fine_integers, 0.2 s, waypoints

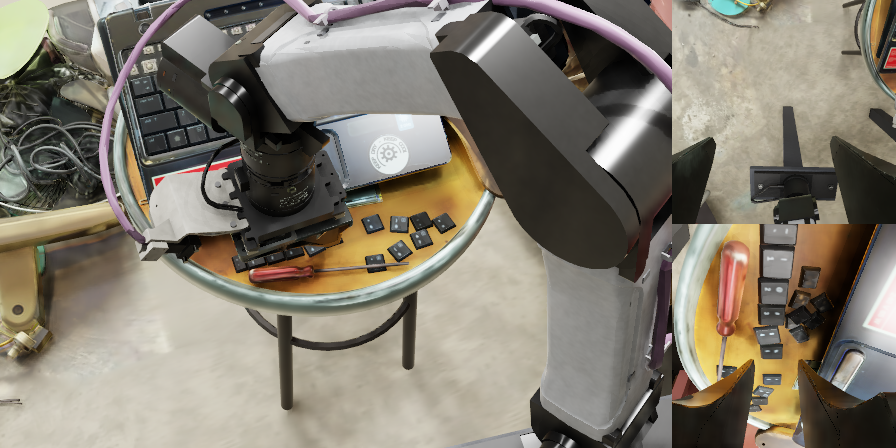R 264 -73 27, 3 2 -100, 99 15 3, 32. L 277 280 317, 47 2 -88, 3 -100 0, 87. Camera -120 4 713, 48 -12 -87, -23 -97 0
26418,-7259,2727,20441,23764,534,3161,27673,27987,31735,-30366,-464,-7676,8700

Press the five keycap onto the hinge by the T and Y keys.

26418,-7259,2527,20573,23678,523,3097,27673,27986,31741,-30366,-463,-7680,8700
